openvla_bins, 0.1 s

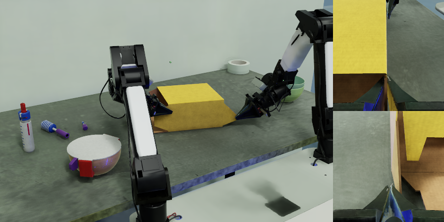R 252 21 1399, -85 53 0, -22 -36 90, 0. L 7 2 1338, 88 33 34, 22 35 -91, 3. Camera 592, 0 -92 -38

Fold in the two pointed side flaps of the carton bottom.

122 126 134 128 128 128 1 128 128 128 128 128 128 0
